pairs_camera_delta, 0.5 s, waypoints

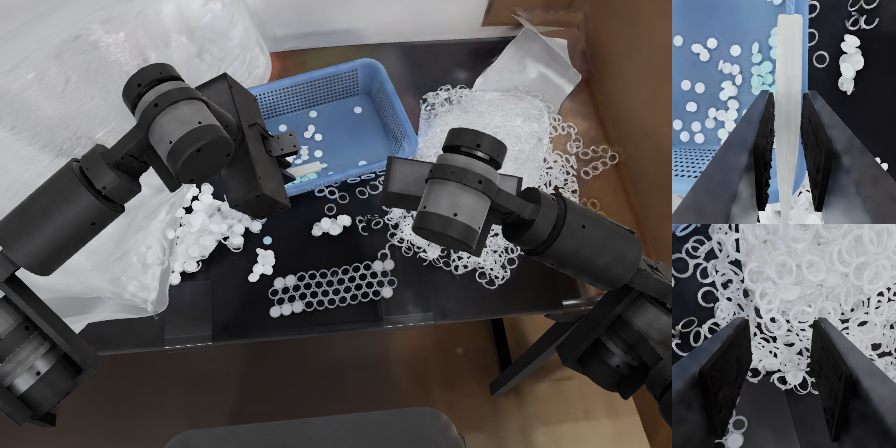R 139 -19 889, 3 17 99, 98 17 -6, 29. L -74 -70 875, 31 17 93, 31 91 -27, 13. Camera 868, 0 -43 -90

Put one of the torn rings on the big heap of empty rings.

R: position x=-33 y=+28 z=+14 rotation rx=+0.6 ry=-3.1 rz=-8.2 grip=+7 | L: position x=+36 y=-60 z=+66 rotation rx=+6.4 ry=-1.7 rz=-25.2 grip=-4
